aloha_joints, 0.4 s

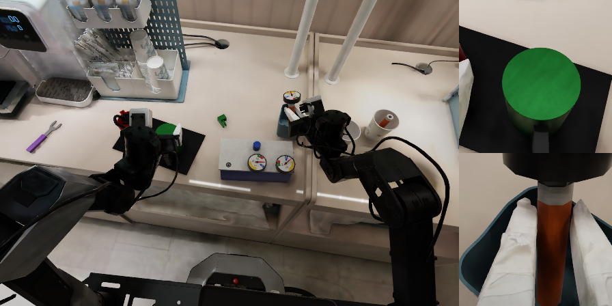R joints 19 142 -73 -52 6 -6, 575 -111 93, 84 42 -33, 45 -89 0, 18. L joints -20 105 -36 -44 22 -15, 421 246 170, 88 6 -47, 11 -99 6, 94. Camera 69 30 762, 45 4 -89, 10 -100 0
[-0.342, 1.827, -0.620, -0.770, 0.377, -0.255, 0.96, 0.331, 2.478, -1.273, -0.915, 0.111, -0.100, 0.18]

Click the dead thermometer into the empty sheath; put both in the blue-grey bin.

[-0.342, 1.827, -0.621, -0.770, 0.377, -0.255, 0.97, 0.330, 2.477, -1.275, -0.927, 0.119, -0.099, 0.36]
